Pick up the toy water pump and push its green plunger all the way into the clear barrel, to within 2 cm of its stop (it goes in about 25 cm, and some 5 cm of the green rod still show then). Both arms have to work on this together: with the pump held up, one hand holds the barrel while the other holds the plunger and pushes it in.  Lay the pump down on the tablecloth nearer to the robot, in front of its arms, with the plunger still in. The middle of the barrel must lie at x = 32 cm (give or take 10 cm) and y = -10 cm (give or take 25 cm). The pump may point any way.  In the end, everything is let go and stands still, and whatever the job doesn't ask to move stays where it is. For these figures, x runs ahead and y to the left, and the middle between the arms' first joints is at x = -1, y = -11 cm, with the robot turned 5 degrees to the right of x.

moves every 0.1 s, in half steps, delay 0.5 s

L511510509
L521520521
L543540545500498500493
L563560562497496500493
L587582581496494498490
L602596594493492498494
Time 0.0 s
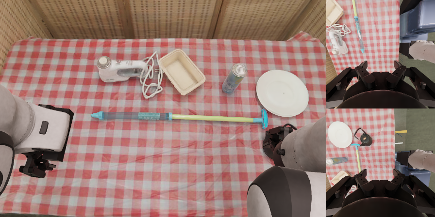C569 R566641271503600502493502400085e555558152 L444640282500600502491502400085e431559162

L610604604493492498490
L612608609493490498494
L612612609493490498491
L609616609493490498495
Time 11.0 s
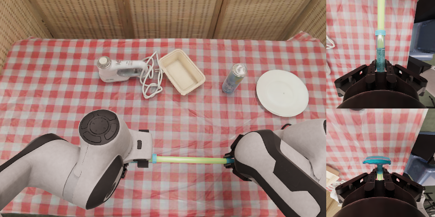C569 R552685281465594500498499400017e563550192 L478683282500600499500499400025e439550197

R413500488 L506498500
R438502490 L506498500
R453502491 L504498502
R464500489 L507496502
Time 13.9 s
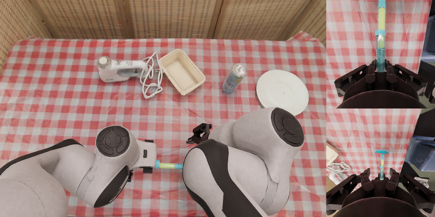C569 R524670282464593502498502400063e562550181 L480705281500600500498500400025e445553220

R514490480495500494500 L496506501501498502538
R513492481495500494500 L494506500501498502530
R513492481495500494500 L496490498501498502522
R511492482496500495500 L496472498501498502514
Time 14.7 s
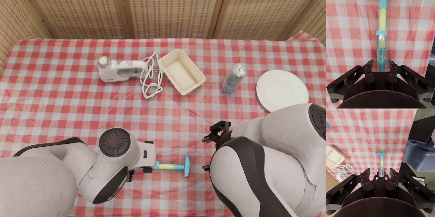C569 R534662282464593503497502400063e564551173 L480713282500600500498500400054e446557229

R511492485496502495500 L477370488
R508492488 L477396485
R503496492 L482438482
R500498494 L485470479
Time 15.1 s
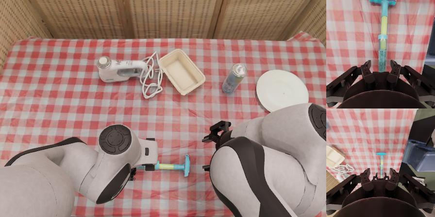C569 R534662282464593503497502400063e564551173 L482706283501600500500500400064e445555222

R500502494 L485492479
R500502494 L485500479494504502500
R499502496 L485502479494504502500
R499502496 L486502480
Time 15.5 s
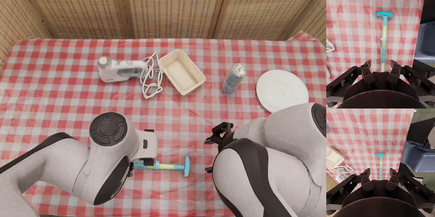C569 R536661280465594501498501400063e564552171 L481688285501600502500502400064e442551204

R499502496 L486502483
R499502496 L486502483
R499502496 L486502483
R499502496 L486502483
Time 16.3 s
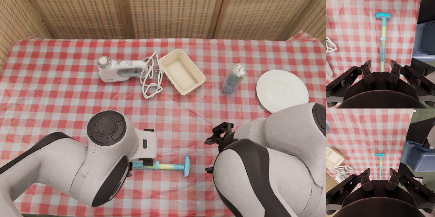C569 R536661280465594501497500400063e564552171 L481686284500600501500501400064e441550201

L493496498
L493496498
L493496498
L493496498
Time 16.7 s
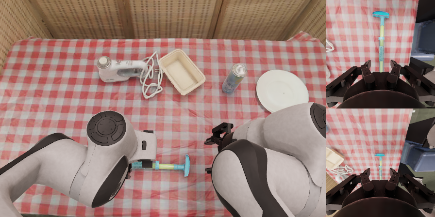C569 R536661280466594501497500400063e564552171 L480686282500600499499499400064e441550200

L493496498
L494496500
L494496500
L494498500
L496498501
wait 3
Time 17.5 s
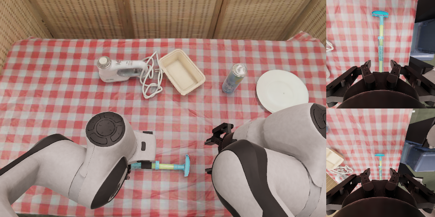C569 R536661280466594501497500400063e564552171 L480686282500600499498499400064e441550200

hold
hold
hold
hold
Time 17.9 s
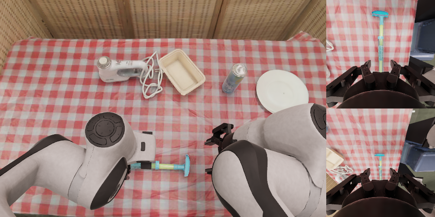C569 R536661280466594501497500400063e564552171 L480686282500600500498500400064e440550199

hold
hold
hold
hold
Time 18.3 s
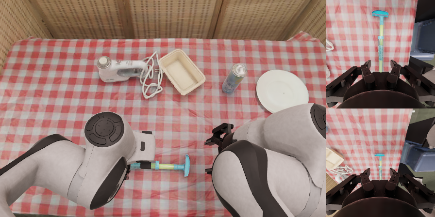C569 R536661280466594501497500400063e564552171 L480686282500600500499500400064e440550199

hold
hold
hold
hold
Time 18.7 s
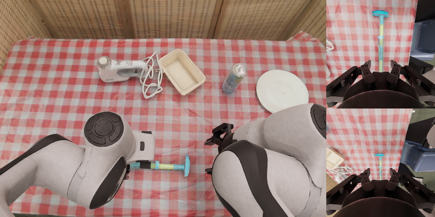C569 R536661280466594501497500400063e564552171 L479686282500600500499500400064e440550199

done
